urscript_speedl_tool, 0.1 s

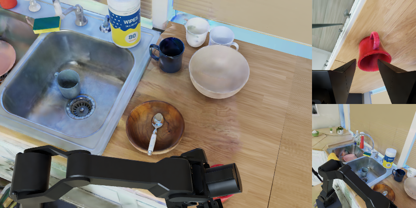R 137 793 211, 41 89 19, -25 -9 96, 42. Camera 898, 0 86 50, 100 0 0

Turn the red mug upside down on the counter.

speedl(in_tool([0.138, 0.042, -0.022, -0.01, -1.30, -0.20]), a=5)
rq_move(122)
